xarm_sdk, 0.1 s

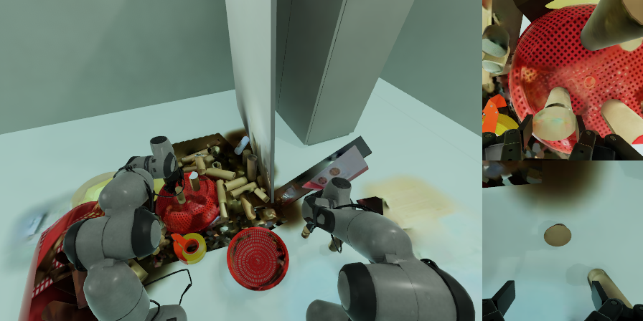R 420 -353 178, 0 0 -100, 42 -91 0, 88. L 615 354 224, 0 -1 -100, 93 -37 0, 53. Camera -78 8 1180, 69 1 -73, 0 -100 -1
right.set_servo_cartesian([420.5, -352.8, 177.9, -179.9, 0.2, 24.6])
right.set_gripper_position(850)
left.set_servo_cartesian([615.0, 353.8, 224.2, 179.8, 0.4, 68.0])
left.set_gripper_position(514)

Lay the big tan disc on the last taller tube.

right.set_servo_cartesian([420.4, -352.8, 177.9, -179.9, 0.2, 24.7])
left.set_servo_cartesian([618.3, 355.0, 222.0, 179.8, 0.0, 67.9])
left.set_gripper_position(132)
